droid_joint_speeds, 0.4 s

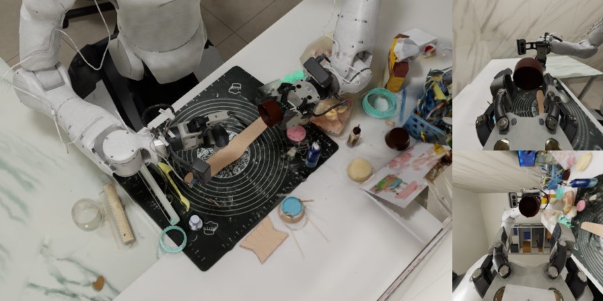R joints -75 -67 73 -102 23 11 61, 379 -2 270, 18 98 -1, 0 -1 -100, 91. L joints 7 -38 34 -84 42 -27 67, 394 112 266, 15 -97 17, -99 -16 -1, 58. Camera 952 -301 1424, -40 21 -89, 46 89 0

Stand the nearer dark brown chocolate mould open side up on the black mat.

[0.02, -0.04, -0.04, 0.00, -0.03, 0.02, -0.04, 0.25, 0.02, -0.03, -0.03, -0.03, -0.03, 0.04, -0.05, 0.86]
